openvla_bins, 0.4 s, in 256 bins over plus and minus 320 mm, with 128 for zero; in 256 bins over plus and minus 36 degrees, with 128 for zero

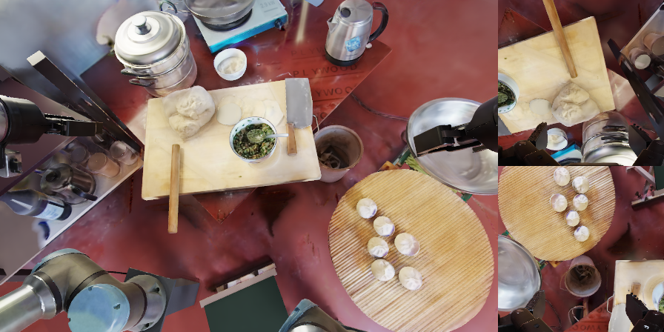R 338 -30 454, 9 19 98, -99 10 8, 88. L -353 -87 557, 19 -11 98, -97 -17 17, 87. Camera 852, -12 -37 -92

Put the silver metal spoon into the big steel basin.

98 103 163 58 123 63 255 128 128 128 128 128 128 255
